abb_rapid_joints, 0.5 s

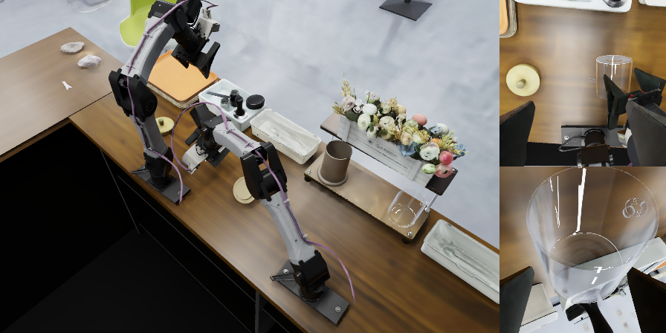R joints 73 142 127 -46 5 -110, 218 255 68, 22 42 -88, -8 91 41, 87. L joints 12 85 111 -88 5 9, 271 356 311, 47 0 -88, 2 -100 1, 87. Camera -430 -443 1092, 49 40 -78, 63 -78 -1
T_ROB_R: MoveAbsJ [73.5,142.3,126.7,-46.4,5.0,-109.6], vmax, fine, tool0;
T_ROB_R: g_MoveTo 86.7;
T_ROB_L: MoveAbsJ [11.7,85.4,110.6,-88.0,5.4,9.3], vmax, fine, tool0;
T_ROB_L: g_MoveTo 87.0;

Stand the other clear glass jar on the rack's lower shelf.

T_ROB_R: MoveAbsJ [73.4,145.0,129.7,-46.9,5.0,-109.3], vmax, fine, tool0;
T_ROB_R: g_MoveTo 47.0;
